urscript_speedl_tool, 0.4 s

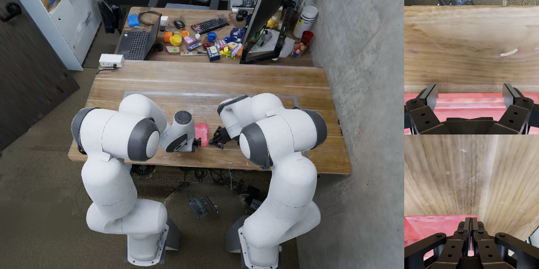R 56 1100 537, -62 78 1, -3 -1 -100, 1. L -68 1109 517, 1 100 8, -100 1 4, 73. Camera 1143, 0 88 47, 100 0 0

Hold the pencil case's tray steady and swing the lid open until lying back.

speedl(in_tool([-0.023, 0.000, 0.018, 0.00, 0.00, 0.00]), a=5) # right
rq_move(254) # right
speedl(in_tool([0.000, -0.007, 0.000, 0.00, 0.00, 0.00]), a=5) # left
rq_move(78) # left
